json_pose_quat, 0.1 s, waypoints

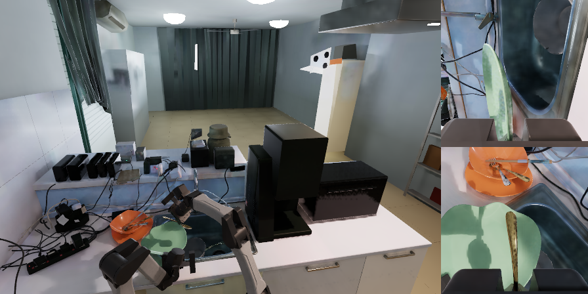R 417 63 186, 49 43 -76, 78 -61 14, 5. L 322 143 88, 94 2 -35, -35 1 -94, 4. Camera -540 9 992, 91 -15 -38, -16 -99 0
{"right": {"position": [0.417, 0.063, 0.186], "rotation": [0.087, -0.833, -0.430, -0.336], "gripper": 0.005}, "left": {"position": [0.322, 0.143, 0.088], "rotation": [0.411, -0.582, 0.579, -0.398], "gripper": 0.004}}

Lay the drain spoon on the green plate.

{"right": {"position": [0.411, 0.090, 0.178], "rotation": [0.050, -0.854, -0.387, -0.344], "gripper": 0.000}, "left": {"position": [0.321, 0.143, 0.088], "gripper": 0.000}}
